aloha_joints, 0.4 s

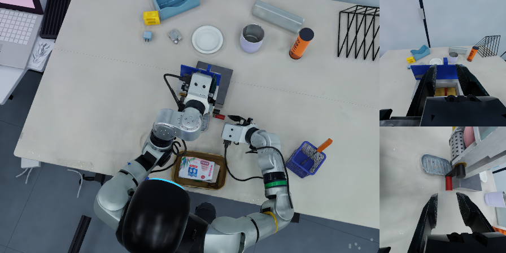R joints -44 -50 35 13 4 -1 48, 351 -91 56, 39 67 -63, 86 -1 52, 35. L joints -75 -6 2 -8 -65 81 85, 389 2 277, 95 -2 -30, -2 -100 0, 35. Camera -1 -63 1130, 27 8 -96, 26 -96 0
[-1.312, -0.111, 0.034, -0.138, -1.132, 1.409, 1.480, 0.42, -0.762, -0.874, 0.617, 0.223, 0.068, -0.020, 0.843, 0.43]

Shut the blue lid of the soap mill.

[-1.324, -0.046, -0.028, -0.055, -1.055, 1.312, 1.346, 0.43, -0.762, -0.875, 0.617, 0.222, 0.068, -0.019, 0.843, 0.45]
